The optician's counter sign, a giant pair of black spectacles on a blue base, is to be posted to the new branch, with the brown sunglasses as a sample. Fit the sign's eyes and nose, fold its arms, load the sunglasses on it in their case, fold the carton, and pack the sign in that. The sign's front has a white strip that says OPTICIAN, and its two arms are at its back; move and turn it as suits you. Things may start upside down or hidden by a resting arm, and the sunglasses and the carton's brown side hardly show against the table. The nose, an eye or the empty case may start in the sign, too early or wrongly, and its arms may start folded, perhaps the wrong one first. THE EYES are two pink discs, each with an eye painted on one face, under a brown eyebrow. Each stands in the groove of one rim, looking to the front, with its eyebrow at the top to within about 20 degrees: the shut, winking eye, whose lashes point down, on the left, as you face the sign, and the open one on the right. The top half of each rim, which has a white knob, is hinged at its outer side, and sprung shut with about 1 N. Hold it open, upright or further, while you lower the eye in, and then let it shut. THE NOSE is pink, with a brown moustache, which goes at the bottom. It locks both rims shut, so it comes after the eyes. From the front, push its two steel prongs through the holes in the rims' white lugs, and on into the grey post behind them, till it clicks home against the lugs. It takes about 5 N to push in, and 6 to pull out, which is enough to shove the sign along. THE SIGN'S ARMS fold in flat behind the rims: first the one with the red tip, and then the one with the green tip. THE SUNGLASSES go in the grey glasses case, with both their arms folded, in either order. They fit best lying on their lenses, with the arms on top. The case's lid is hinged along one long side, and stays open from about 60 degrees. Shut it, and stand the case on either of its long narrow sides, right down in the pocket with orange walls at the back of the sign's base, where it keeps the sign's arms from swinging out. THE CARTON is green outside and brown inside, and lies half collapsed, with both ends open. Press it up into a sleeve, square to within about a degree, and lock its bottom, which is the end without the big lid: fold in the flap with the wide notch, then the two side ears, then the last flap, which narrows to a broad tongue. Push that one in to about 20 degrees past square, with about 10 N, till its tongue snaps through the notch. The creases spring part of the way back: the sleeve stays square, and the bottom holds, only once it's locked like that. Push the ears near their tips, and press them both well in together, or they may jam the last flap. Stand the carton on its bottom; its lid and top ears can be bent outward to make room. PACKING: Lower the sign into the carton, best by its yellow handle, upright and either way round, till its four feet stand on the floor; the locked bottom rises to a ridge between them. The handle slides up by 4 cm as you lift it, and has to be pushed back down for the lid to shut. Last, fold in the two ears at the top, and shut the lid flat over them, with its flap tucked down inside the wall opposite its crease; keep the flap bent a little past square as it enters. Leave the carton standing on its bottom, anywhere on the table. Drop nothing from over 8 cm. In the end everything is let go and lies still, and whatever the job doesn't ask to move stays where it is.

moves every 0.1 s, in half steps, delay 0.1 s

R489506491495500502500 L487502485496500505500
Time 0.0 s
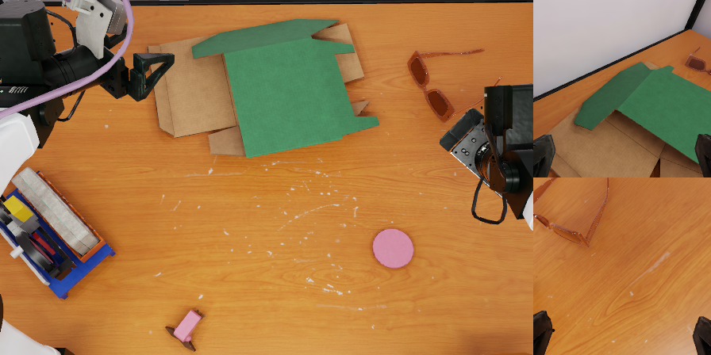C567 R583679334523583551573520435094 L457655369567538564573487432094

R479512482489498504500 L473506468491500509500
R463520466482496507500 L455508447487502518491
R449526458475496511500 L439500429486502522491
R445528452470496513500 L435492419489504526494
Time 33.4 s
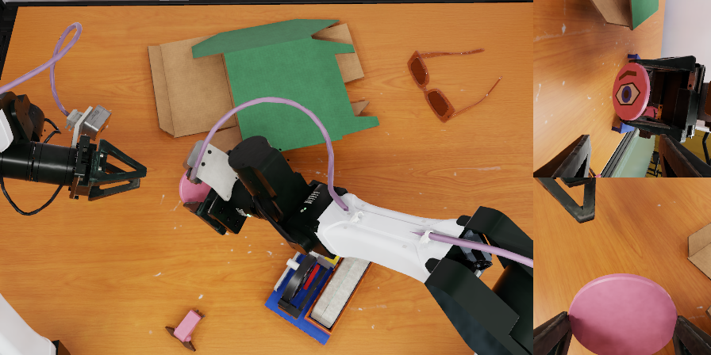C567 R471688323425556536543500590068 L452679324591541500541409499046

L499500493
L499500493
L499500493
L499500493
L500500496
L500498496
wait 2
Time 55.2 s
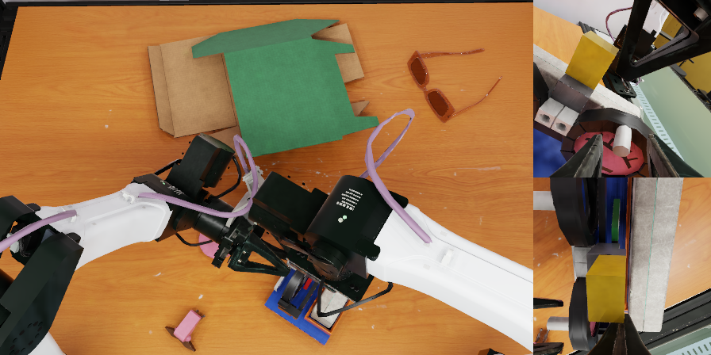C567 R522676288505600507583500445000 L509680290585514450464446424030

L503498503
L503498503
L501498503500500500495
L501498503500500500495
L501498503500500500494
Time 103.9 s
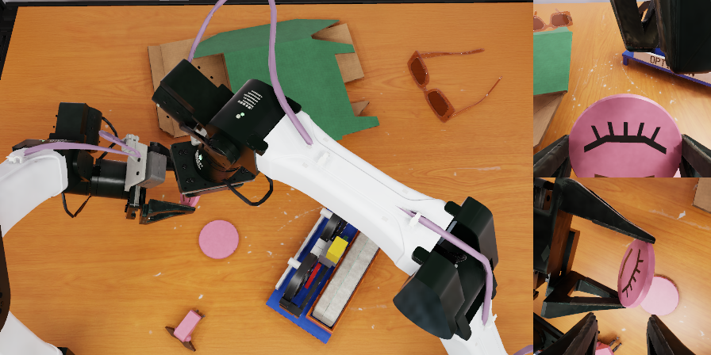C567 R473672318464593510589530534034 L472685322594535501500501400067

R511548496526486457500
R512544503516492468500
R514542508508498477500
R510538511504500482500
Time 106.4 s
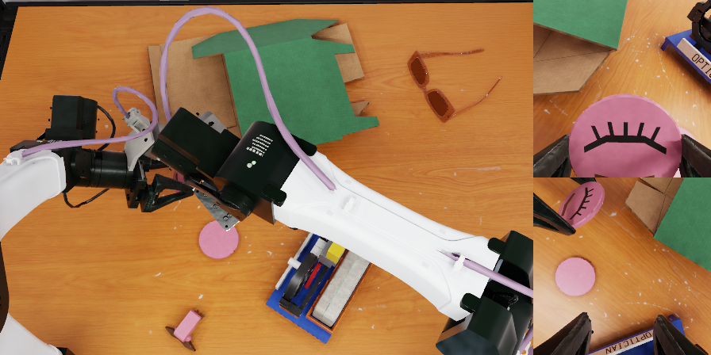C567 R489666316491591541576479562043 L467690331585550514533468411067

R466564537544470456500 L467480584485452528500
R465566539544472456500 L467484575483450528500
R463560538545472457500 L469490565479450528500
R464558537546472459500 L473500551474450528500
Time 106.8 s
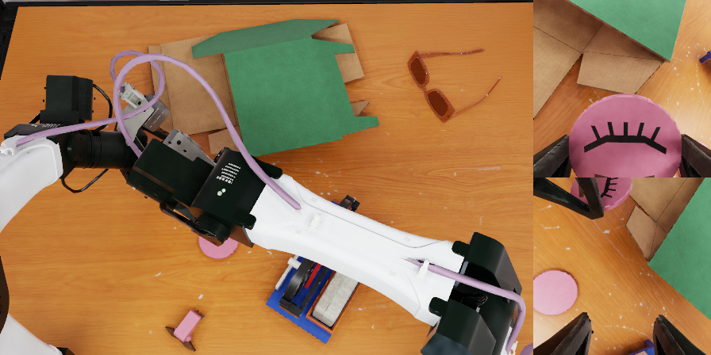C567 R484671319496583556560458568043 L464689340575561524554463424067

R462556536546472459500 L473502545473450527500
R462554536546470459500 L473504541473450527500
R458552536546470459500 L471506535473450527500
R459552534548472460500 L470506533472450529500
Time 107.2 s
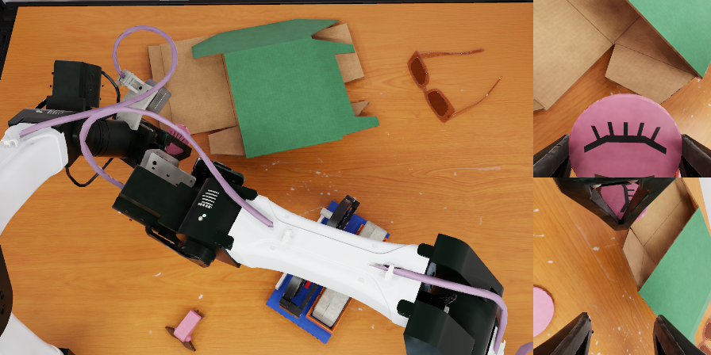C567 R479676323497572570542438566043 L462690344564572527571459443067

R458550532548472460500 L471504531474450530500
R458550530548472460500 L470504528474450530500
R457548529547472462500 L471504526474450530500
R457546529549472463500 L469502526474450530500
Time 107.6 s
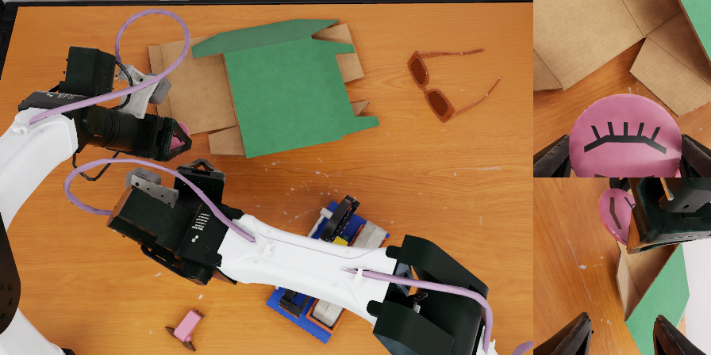C567 R474680326495560580523423560043 L461691346552581526583458463067

R456544526548472465500 L467502525474450530500
R456544524548472465500 L467500525474450530500
R458540521547474468500 L467500520476454529500
R467532516537482475500 L470498518482462525500
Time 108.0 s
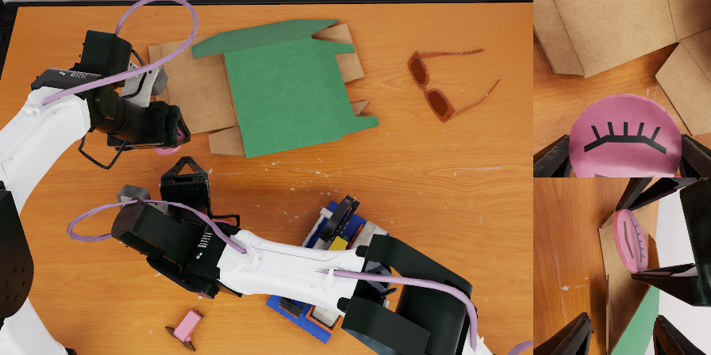C567 R468685330488545588500411546043 L459692348539590521592463488067

R473528512533486480500 L472498514486468522500
R477524507530488482500 L475496513488472521500
R484532506525490483500 L477494516493476521500
R488540503523492482500 L479494517493478521500
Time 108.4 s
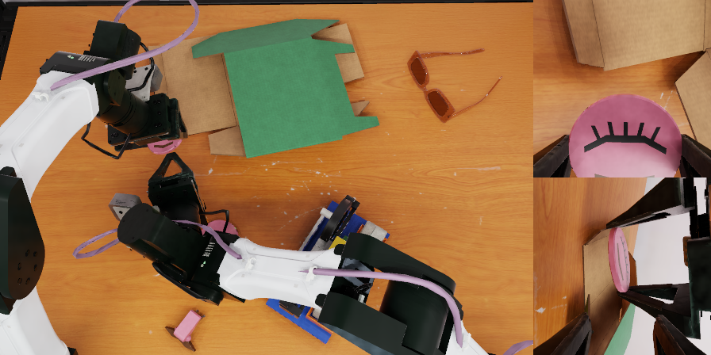C567 R462685333480531593486405529043 L457693349529595514595470508067

R493542501517496486500 L480492515496482518500
R495542502515496485500 L479492517498482519500
R495544502515494487500 L480492515498482519500
R496546500515494487500 L482492516498484519500
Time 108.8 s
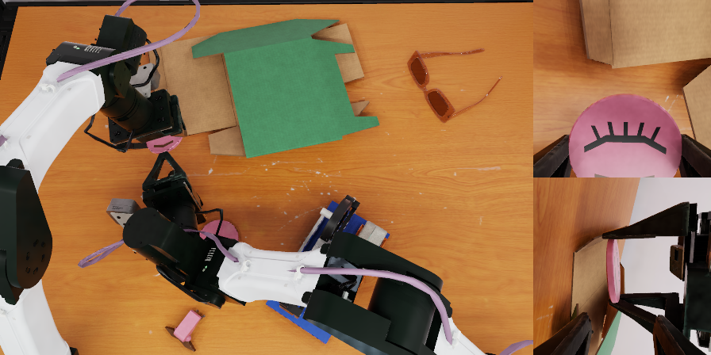C567 R460686334477525594479404520043 L456694349525596510595474517067

R500548500509496489500 L484490517502490516500
R503546497504500491500 L484490517504494515500
R505542498 L483490514507496514500
R506540496 L484488517510498513500
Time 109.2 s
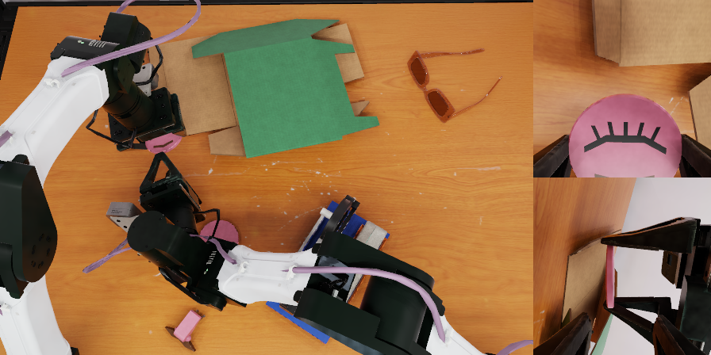C567 R459687334475521595475404514043 L456694349522597507595477523067

R508542497 L485490520510498513500
R506542496 L485490520510498511500
R508542497 L486490518510498511500
R508542497 L487490518510500511500
R508542497 L487490518510500511500
R508542497 L487490518510500511500
R508542497 L487490518510500511500
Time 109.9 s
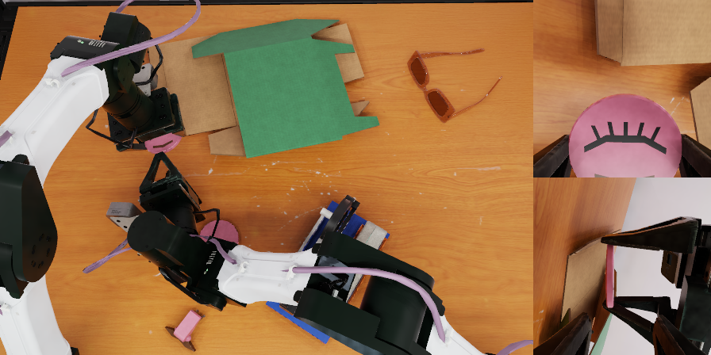C567 R459687334475521595475404514043 L456694349522597507594477523067

R508540497 L487490518510500511500
R508532497 L487490518509500510500
R505514498 L492488518509500509500
R504500500 L495490515507500505500
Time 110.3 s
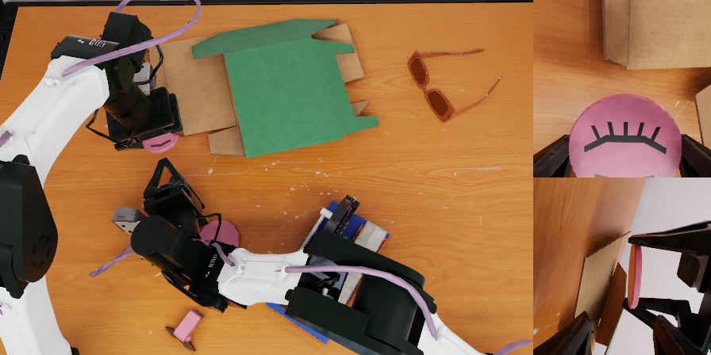C567 R459692334476522594472405515043 L454694350519598508595480523067

R504498500 L496494509
R504498500 L499496508
R504498500 L498496505
R504500500 L498498505
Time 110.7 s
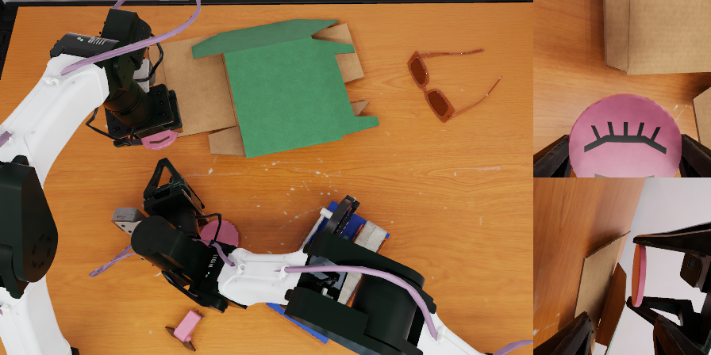C567 R459692334475522594473405515043 L454693350518598510595481523067

R505500498 L498498505
R505500498 L498498505
R505500498 L498498505
R504500500 L498498505
R504500500 L500498504
L500498504
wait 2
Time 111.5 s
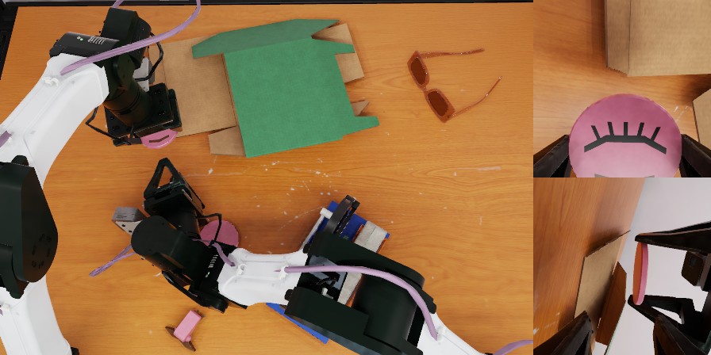C567 R459692334476522595473405515043 L454693351517598510595481523067

hold
hold
hold
hold
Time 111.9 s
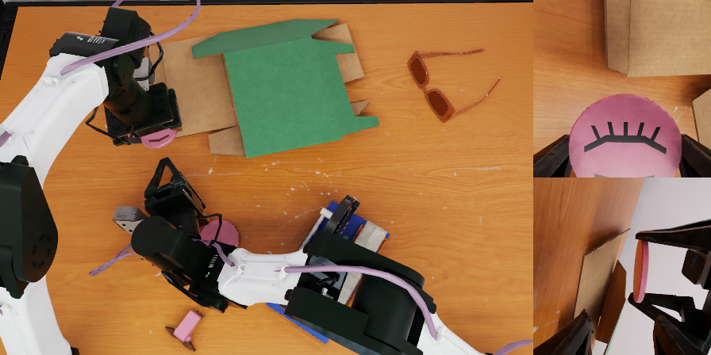C567 R460692334477521595473405515043 L454693351517598511595481523067

hold
hold
hold
R495488496500498504500
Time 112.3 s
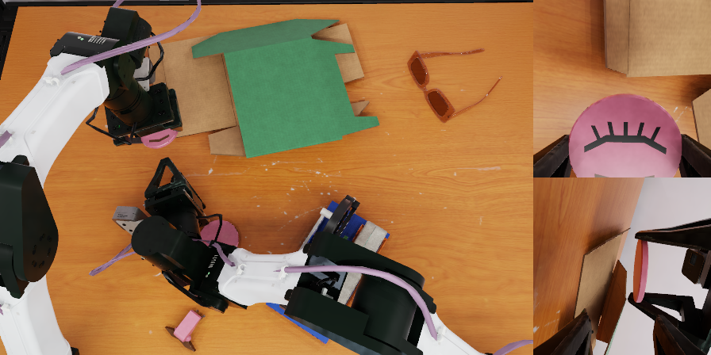C567 R460692334477521595474405515043 L454693351517598510595481523067

R491466491500496511500
R489454491501496513500
R489454491501496512500
R488454493502496510500
R491454496500496509500
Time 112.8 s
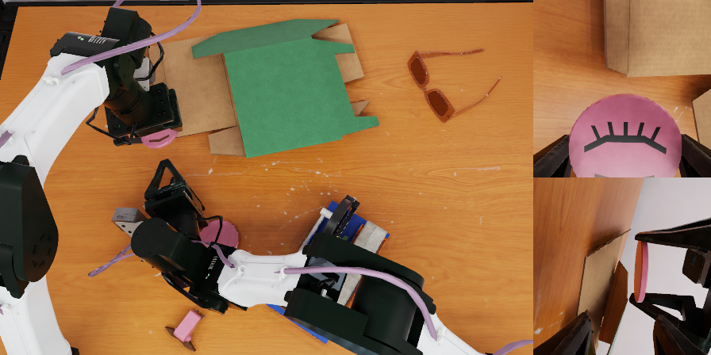C567 R460692334476521595476404516043 L454693351517598510595481523067

R493454497501496507500
R493454497501498507500
R493454497501496507500
R493454497501496507500
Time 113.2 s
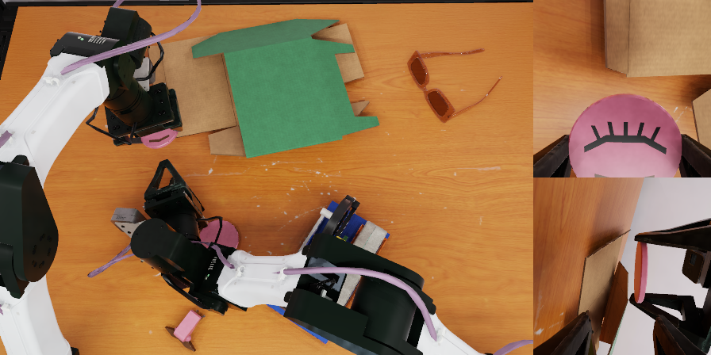C567 R459692334476521595476404516043 L454693351517598510595481523067

R493454497501496507500
R493454497501496507500
R493454497502496505500
R493454497502496505500
R493454497502496505500
R493454497502496505500
R493454497502496505500
R493458497502496505500
R493472497
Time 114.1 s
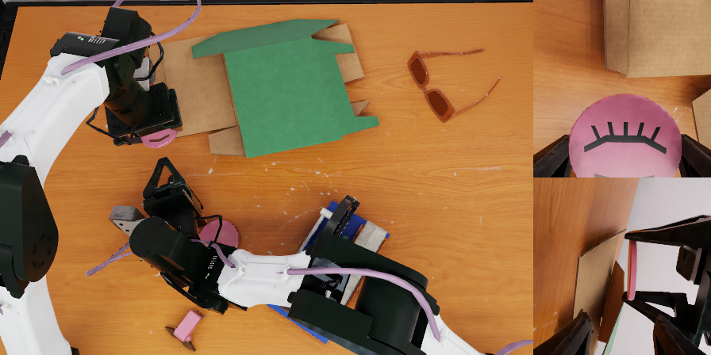C567 R459689334476520595479404515043 L454693351517598511595481523067

R495494498
R495510498
R496512498
R496512498
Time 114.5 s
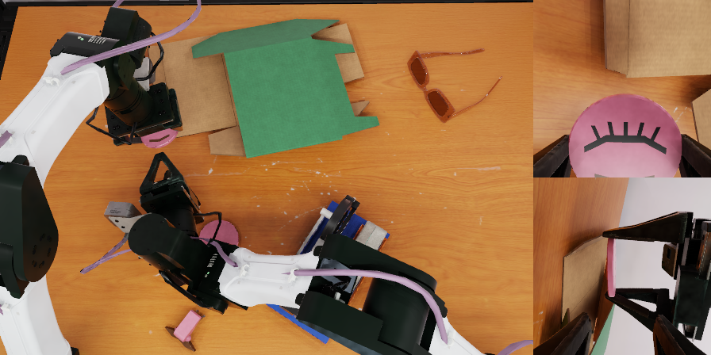C567 R459685333475519595481403514043 L454693351517598511595481523067

R496512498
R496512498
R496512498
R496510498
R498510499
R498508499
R497508501
R500508500
R498512510
R495516517
R493522532
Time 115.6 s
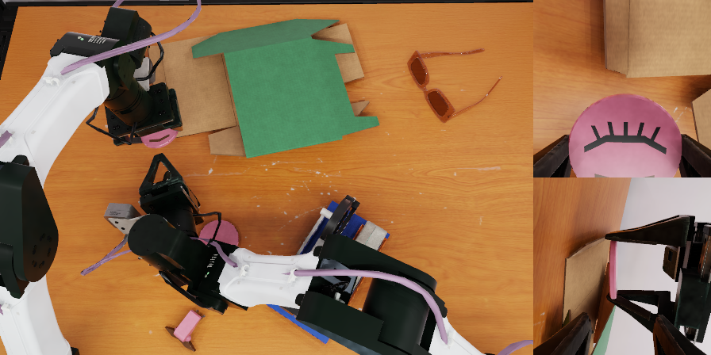C567 R458685333474520594480403515043 L454693351517598511595481523067

R490528548
R490530543
R493532550
R495530546
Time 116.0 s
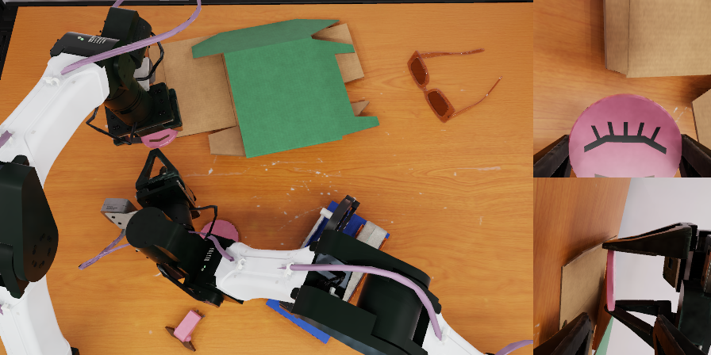C567 R456686336473519594480403514043 L454693351517598511595481523067

R491522540
R492522538501502498495
R495526537502502496495
R495526537
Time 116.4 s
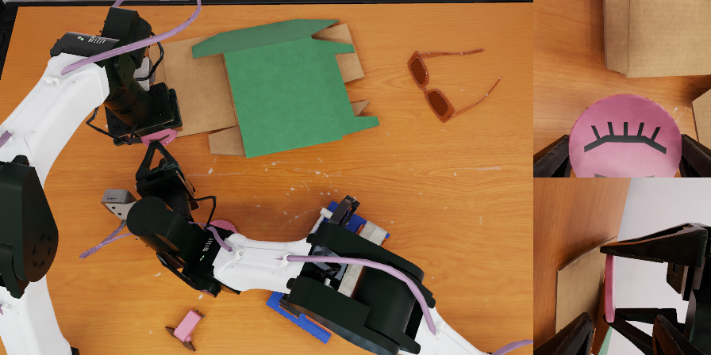C567 R456687340473519594481403514042 L454693351517598511595481523067

R497528536
R500524530
R497522531
R497520531
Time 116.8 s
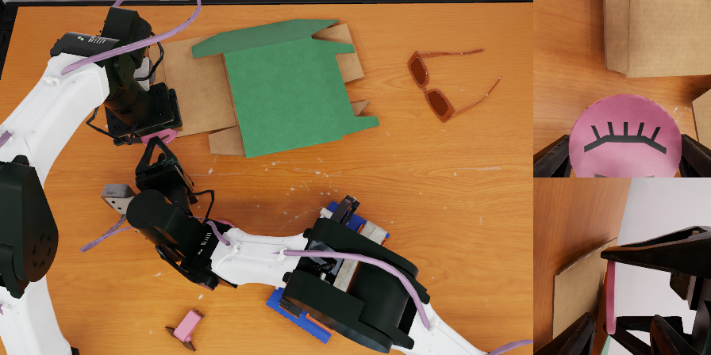C567 R455688343473519594480403514039 L454693351517598511595481523067

R496522529
R500524524
R502526521
R503524519
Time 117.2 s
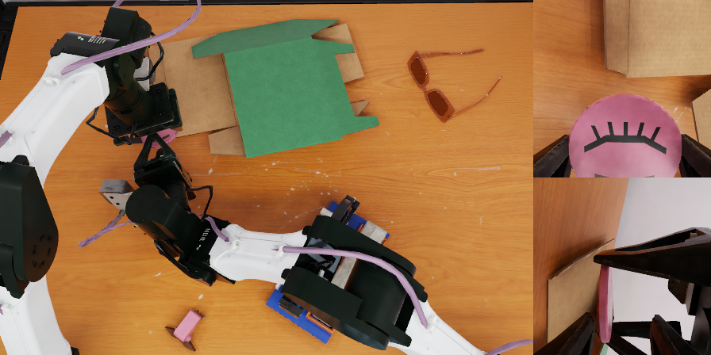C567 R454688344473519594481403514039 L454693351517598511595481523067

R503524519
R503524519
R503524519
R503524519
R503522517
R504516511
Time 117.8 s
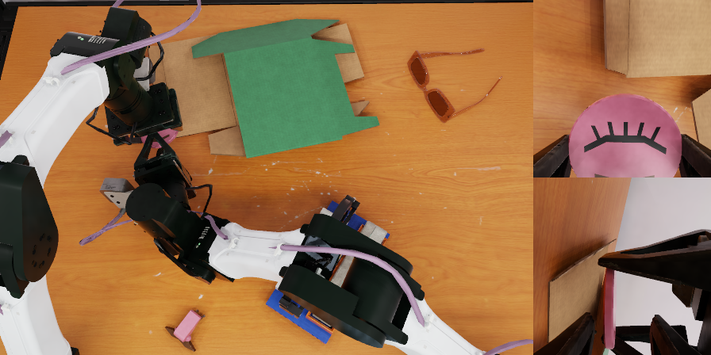C567 R454689345473519594480403514039 L454693351517598511595481523067

R500504504
R496494498
R495492498
R497494497
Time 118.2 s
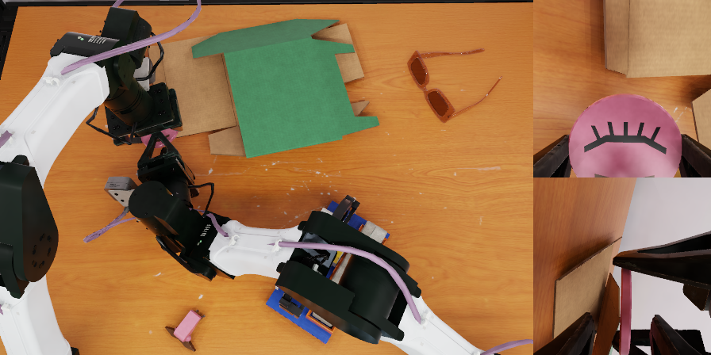C567 R455691347474520595478403514039 L454693351517598511595481523067

R497494497
R497496497
R497496497
R497496497
R497496497
R497496497
R497496497
R497496497
R498496499
R500496500
R500496500
R500496500
R500496500
R500496500
R500496500
R500496500
R500496500
R500496500
R500496500
R500496500
hold
R500496500499500502494
R500496500499500502494
R500496500499500502488
R500496500499500502488
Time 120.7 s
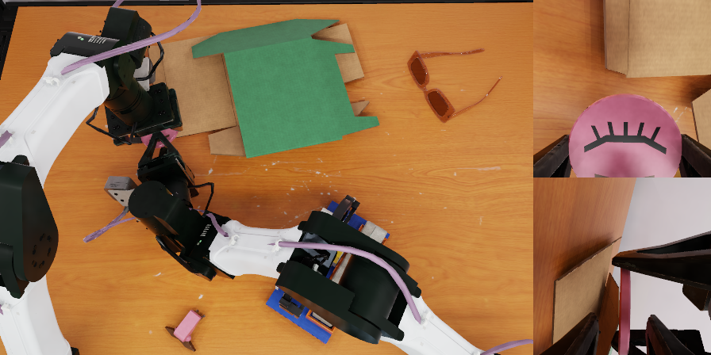C567 R455691347474520595478403514033 L454693351517598511595481523067

R500496500499500502488
R500496500499500502488
R500496500499500502489
R500496500499500502491
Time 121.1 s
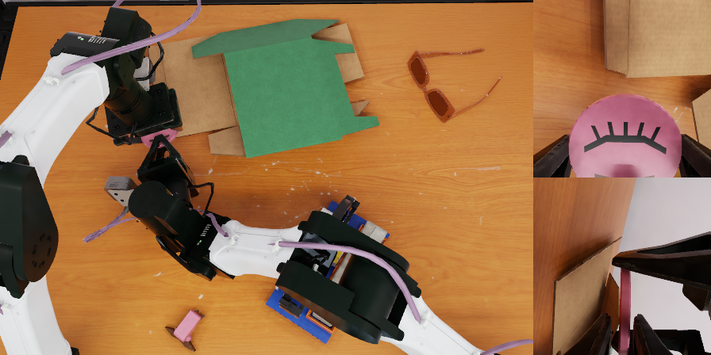C567 R455691347474520595478403514017 L454693351517598511595481523067

R500496500499500502493
R500496500500500500494
R501498498500500500495
R501498498500500500495
